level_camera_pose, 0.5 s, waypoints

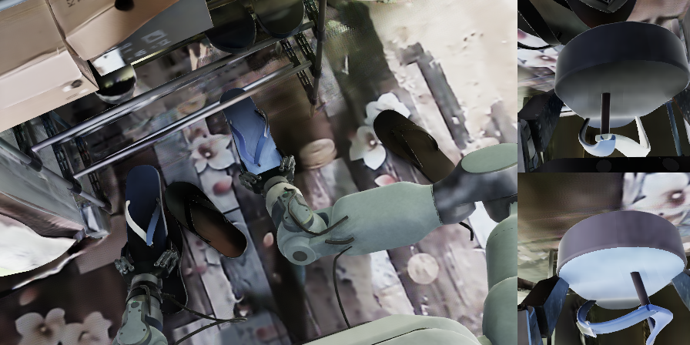R 1 1190 322, -28 64 71, -93 0 -37, 81. L -245 1196 132, -12 65 75, -99 0 -15, 84. Camera 1339, 0 97 23, 100 0 0
R500798331472564571407500463081 L439799283488565575401500485084

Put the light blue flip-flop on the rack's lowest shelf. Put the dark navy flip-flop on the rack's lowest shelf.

R491796359472563572407500464041 L439798325473563573406500466042
